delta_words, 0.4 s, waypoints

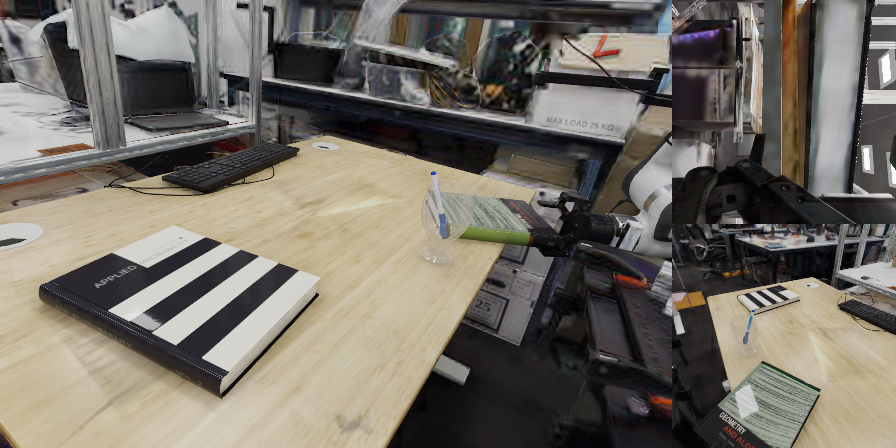R 480 327 803, -100 -1 4, 1 -100 1, 87. Camera 346, 5 43 90, 99 -11 0

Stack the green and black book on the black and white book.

R right 1 down 2 tipright 1
